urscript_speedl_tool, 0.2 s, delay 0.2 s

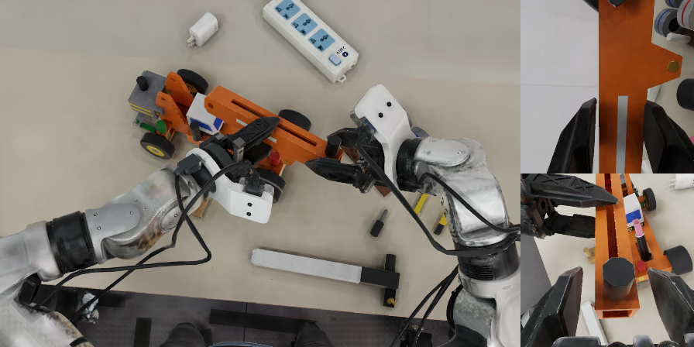R 79 712 266, -77 55 33, 54 29 79, 47. L 14 725 296, 73 27 63, -9 95 -30, 30. Camera 935, 0 95 32, 100 0 0

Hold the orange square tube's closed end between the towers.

speedl(in_tool([0.000, 0.000, 0.004, 0.00, 0.00, 0.00]), a=5) # right
rq_move(117) # right
speedl(in_tool([0.000, 0.000, 0.000, 0.00, 0.00, 0.00]), a=5) # left
rq_move(211) # left
